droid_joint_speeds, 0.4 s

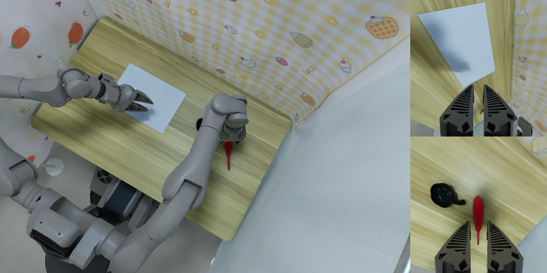R joints 61 -14 -160 -63 84 -69 67, 517 -320 48, -15 -9 -99, 52 -86 0, 49. L joints -54 60 102 -129 135 -42 54, 473 33 135, 26 -43 -87, 88 -27 39, 29. Camera 313 -319 1329, 14 8 -99, 50 -87 0

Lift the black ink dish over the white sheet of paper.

[0.02, 0.00, -0.01, -0.02, 0.00, 0.02, -0.02, 0.58, 0.00, 0.00, 0.00, 0.00, 0.00, 0.00, 0.00, 0.76]
